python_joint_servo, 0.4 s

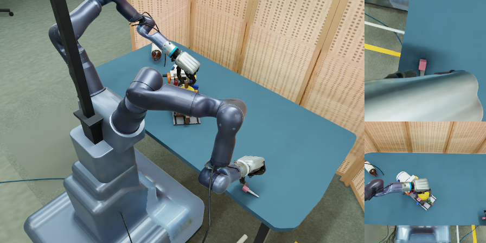R joints 25 -65 -34 -88 -70 82 -21, 256 -483 64, 1 1 -100, 97 22 1, 30, tips -11 91 120, -27 116 148, -30 77 98, -43 78 81, -58 81 72. L joints -86 -70 3 -75 118 38 -37, 408 1 181, -23 -11 -97, 34 -94 2, 18, tips -3 93 113, 16 110 146, 17 78 90, 32 83 76, 51 85 69. Camera -399 -758 994, 52 50 -69, 70 -71 1
right.servo_j([0.443, -1.131, -0.595, -1.533, -1.220, 1.430, -0.368])
right.gripper.move(0.030)
right.move_thumb(-0.011, 0.091, 0.120)
right.move_index(-0.027, 0.116, 0.148)
right.move_middle(-0.030, 0.077, 0.098)
right.move_ring(-0.043, 0.078, 0.081)
right.move_little(-0.058, 0.081, 0.072)
left.servo_j([-1.495, -1.218, 0.051, -1.306, 2.055, 0.657, -0.653])
left.gripper.move(0.018)
left.move_thumb(-0.003, 0.093, 0.113)
left.move_index(0.016, 0.110, 0.146)
left.move_middle(0.017, 0.078, 0.090)
left.move_ring(0.032, 0.083, 0.076)
left.move_little(0.051, 0.085, 0.069)

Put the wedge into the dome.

right.servo_j([0.406, -1.185, -0.595, -1.443, -1.236, 1.436, -0.335])
right.gripper.move(0.029)
left.gripper.move(0.000)
left.move_thumb(-0.003, 0.093, 0.114)
left.move_index(0.016, 0.109, 0.145)
